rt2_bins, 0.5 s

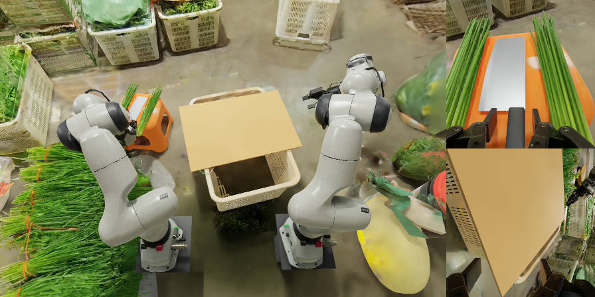R 620 -407 130, 8 82 -57, 6 57 82, 76. L 646 556 -60, 72 -21 -66, -28 -96 0, 48. Camera -197 45 1205, 46 -1 -89, -2 -100 0

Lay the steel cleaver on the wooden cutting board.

0 128 128 128 128 128 128 35 129 128 126 128 128 127 232
